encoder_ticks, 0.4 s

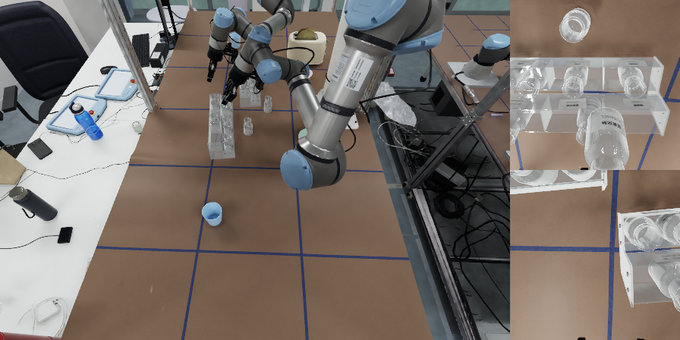R joints 40 -32 79 -90 99 -118, 632 -26 201, 34 0 -94, 0 100 0, 51. L joints -39 -118 -120 -84 -89 110, 527 222 266, 50 4 -87, -7 100 0, 39. Camera 367 1110 1000, 2 -58 -82, -100 -3 -1
2506,1685,2946,1029,3171,704,51,1606,703,687,1093,1031,3304,39

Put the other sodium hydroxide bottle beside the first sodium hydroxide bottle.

2520,1656,2969,1030,3179,702,52,1586,534,879,1078,1019,3302,0
